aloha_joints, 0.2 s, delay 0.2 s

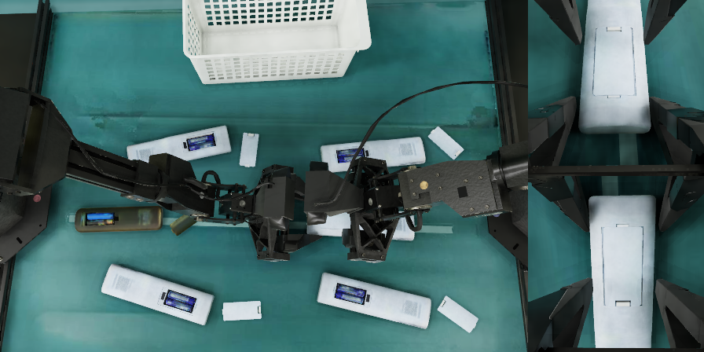R joints 6 1 41 -3 33 11, -23 -129 39, 0 26 -97, 100 -6 -1, 39. L joints -2 32 26 0 -29 0, -21 -80 13, -4 -87 -49, -100 4 -1, 49. Camera -164 3 809, 26 0 -96, 1 -100 0
[-0.034, 0.556, 0.456, 0.001, -0.506, 0.008, 0.86, 0.097, 0.024, 0.716, -0.056, 0.568, 0.191, 0.70]

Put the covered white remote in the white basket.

[-0.034, 0.556, 0.456, 0.001, -0.506, 0.008, 0.58, 0.097, 0.017, 0.716, -0.056, 0.570, 0.189, 0.71]
